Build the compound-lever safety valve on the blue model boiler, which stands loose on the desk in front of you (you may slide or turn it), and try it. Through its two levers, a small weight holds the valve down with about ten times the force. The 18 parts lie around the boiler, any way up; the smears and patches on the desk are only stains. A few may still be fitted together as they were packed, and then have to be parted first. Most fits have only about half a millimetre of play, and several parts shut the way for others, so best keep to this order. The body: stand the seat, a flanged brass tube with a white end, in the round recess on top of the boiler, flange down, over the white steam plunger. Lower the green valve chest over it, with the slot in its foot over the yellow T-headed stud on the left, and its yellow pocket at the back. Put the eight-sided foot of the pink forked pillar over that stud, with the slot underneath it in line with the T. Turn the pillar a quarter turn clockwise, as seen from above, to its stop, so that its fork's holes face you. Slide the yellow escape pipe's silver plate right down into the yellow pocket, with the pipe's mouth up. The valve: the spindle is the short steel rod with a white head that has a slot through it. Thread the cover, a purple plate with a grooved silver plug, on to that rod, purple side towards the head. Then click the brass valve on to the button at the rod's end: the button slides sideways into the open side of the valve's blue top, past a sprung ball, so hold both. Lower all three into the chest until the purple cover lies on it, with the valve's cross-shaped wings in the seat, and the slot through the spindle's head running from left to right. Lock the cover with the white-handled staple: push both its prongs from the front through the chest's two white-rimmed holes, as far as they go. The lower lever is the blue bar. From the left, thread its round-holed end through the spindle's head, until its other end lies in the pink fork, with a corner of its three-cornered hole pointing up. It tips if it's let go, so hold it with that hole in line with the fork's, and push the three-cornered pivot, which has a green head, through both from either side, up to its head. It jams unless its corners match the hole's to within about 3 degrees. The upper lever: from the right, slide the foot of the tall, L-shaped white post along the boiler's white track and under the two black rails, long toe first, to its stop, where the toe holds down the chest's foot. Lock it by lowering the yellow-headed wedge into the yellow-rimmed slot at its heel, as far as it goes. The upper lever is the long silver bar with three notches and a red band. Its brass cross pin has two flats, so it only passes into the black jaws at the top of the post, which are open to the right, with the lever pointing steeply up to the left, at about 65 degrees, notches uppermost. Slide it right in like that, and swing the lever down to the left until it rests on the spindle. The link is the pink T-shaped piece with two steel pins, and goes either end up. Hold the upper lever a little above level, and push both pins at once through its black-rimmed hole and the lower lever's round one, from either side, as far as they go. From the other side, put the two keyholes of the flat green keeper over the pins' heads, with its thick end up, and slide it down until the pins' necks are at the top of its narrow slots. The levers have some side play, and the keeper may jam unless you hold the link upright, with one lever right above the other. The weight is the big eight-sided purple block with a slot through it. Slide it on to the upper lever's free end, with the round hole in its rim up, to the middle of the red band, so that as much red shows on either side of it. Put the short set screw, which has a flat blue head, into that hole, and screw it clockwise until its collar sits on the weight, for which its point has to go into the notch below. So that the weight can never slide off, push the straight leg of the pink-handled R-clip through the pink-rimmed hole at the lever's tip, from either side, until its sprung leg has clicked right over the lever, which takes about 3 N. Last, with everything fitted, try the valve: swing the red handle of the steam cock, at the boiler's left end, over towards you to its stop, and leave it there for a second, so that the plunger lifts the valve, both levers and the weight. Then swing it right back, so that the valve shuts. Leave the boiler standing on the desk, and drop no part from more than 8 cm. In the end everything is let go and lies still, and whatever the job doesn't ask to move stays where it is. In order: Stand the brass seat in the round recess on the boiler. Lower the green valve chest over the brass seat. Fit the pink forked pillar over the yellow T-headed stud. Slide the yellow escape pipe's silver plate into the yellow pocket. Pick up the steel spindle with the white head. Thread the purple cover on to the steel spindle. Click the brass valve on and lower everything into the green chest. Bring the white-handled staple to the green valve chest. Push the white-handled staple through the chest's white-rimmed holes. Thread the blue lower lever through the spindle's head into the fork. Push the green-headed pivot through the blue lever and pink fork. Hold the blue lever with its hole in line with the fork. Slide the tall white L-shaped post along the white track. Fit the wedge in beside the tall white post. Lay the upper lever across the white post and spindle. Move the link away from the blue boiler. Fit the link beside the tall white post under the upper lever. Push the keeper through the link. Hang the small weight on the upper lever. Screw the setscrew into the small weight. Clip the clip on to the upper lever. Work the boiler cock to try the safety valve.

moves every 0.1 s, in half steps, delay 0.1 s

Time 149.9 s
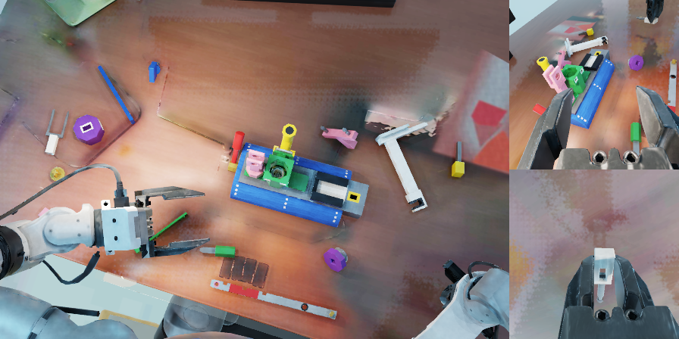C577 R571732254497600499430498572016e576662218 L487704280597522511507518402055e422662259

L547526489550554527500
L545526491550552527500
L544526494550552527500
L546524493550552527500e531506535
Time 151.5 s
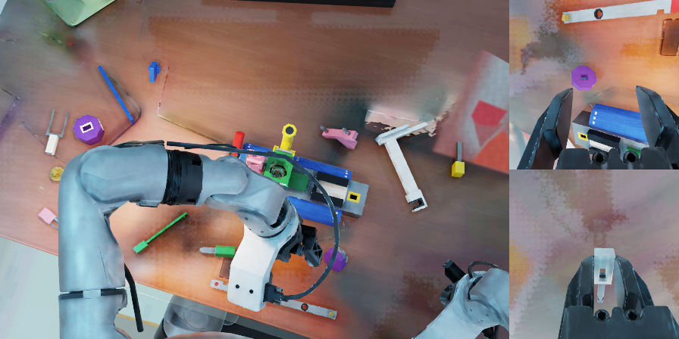C577 R571732254497600499430498572016e576662218 L517723268535589473413542526055e461662283

L551512510551550521500
L549514511551550523500
L543512514547542519500
L540508515542536516500e570506462
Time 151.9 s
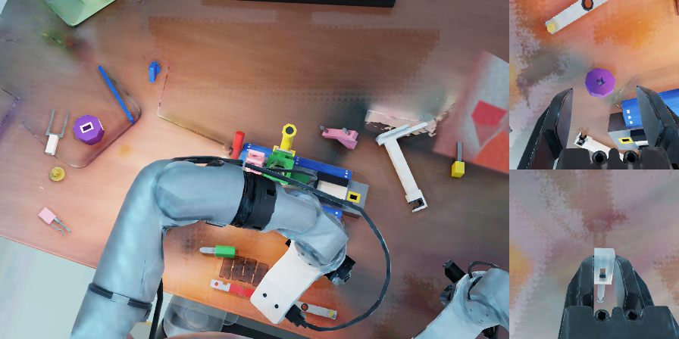C577 R571732254497600499430498572016e576662218 L525727267516598491425518564055e480661280

L524500518526520507500e537506479
L517494515515508501500
L509492513506500497500
L509492506
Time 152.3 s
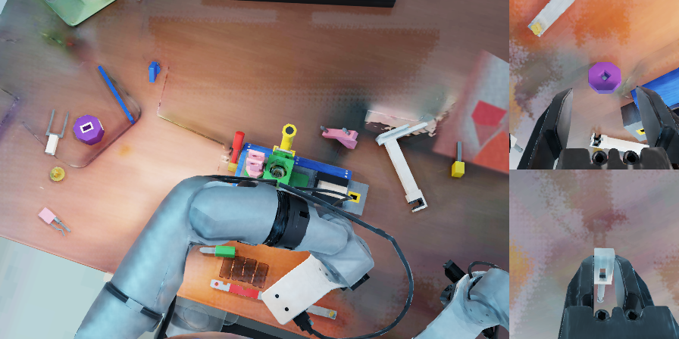C577 R571732254497600499430498572016e576662218 L529729267508600505436501577055e489662275

L509492504
L509492504
L509492502
L509492502
L509492502
L509492504
L509492504
L509492504
L509492504
L509492504
L509492504
L509492504
L509492504
L511492504
L509492504
L509494504
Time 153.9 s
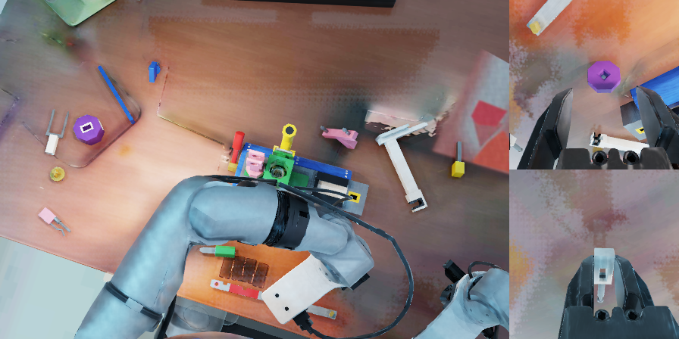C577 R571732254497600499430498572016e576662218 L529729268508600506436501577055e489662275

L507494503
L507494503
L507494503
L507494503
L507494503
L507502505
L507508505
L507514505
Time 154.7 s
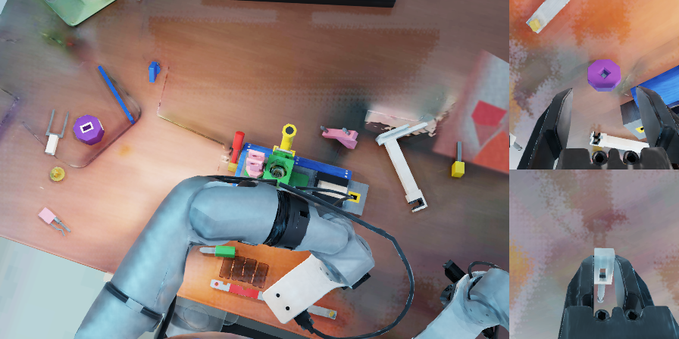C577 R571732254497600499430498572016e576662218 L530729268509599506436501577055e489662275

L503518506
L503516506
L503514506
L503512506
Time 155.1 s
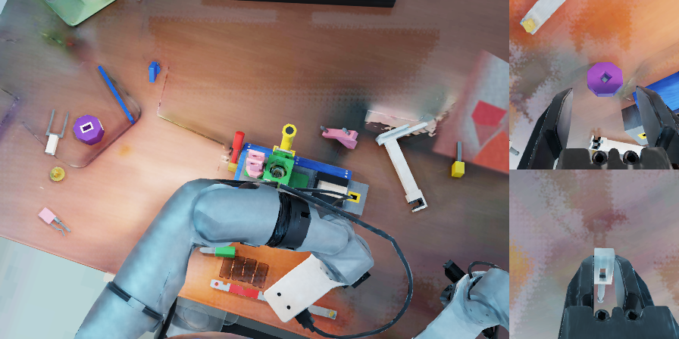C577 R571732254497600499430498572016e576662218 L530731268509599506436501577055e490664275

L501512506
L501512504
L503512504
L502512502
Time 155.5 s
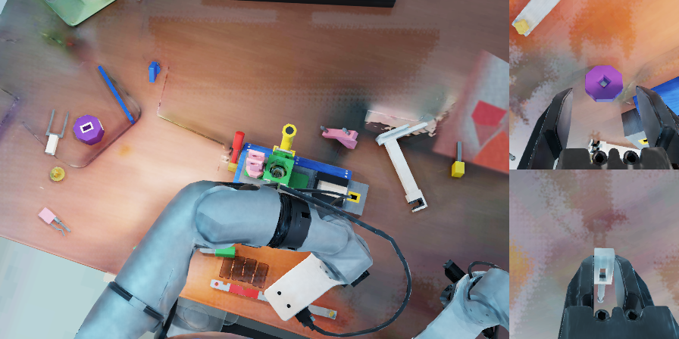C577 R571732254497600499430498572016e576662218 L530734269509599506436501577055e490666275

L503510504
L501508504
L503508504
L500510502
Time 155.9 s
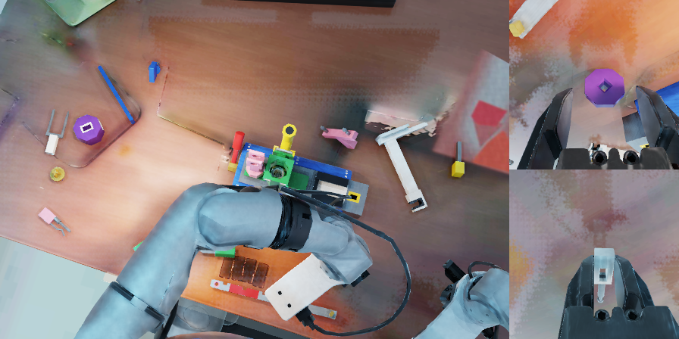C577 R571732254497600499430498572016e576662218 L531735269509599506436501577055e490667274

L502512502
L503512504
L503510504
L501506504502500502460
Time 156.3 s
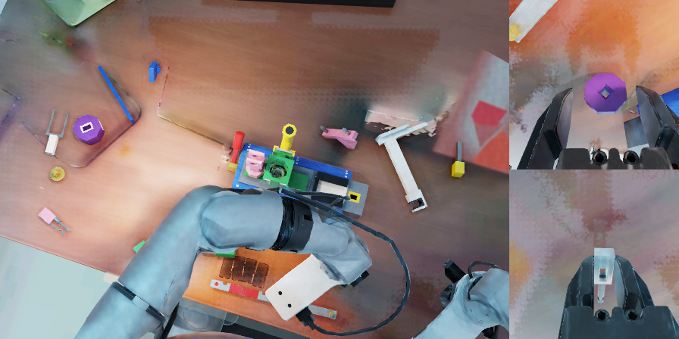C577 R571732254497600499430498572016e576662218 L531737269509599506436501577055e491668274

L500502502502500502460
L500500502500500502460
L500500502500500500468
L500500502500500500468
